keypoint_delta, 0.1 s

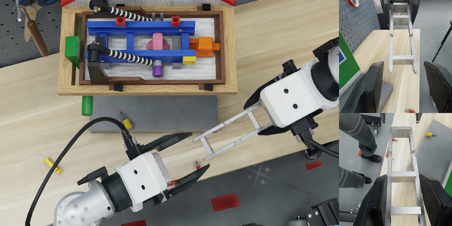R 121 604 158, -61 76 -22, -47 -12 87, 35. L 33 623 114, 85 19 49, 47 12 -87, 45. Camera 791, 0 96 26, 100 0 0

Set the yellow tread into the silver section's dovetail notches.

R499502500482495532515503471 L486499484489496531480502515
